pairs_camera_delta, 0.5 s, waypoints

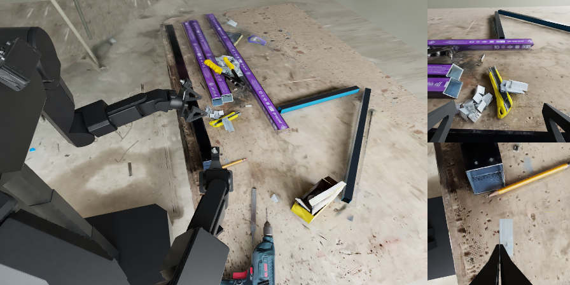R 6 138 812, -1 23 97, 100 -2 2, 1. L -48 -149 967, 90 6 43, 25 74 -62, 99. Camera 757, 0 -65 -76

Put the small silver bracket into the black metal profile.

R: position x=-21 y=-39 z=+23 rotation rx=-2.0 ry=-7.0 rz=-9.5 grip=-1 | L: position x=+0 y=+0 z=+0 rotation rx=+0.1 ry=+0.0 rz=+0.0
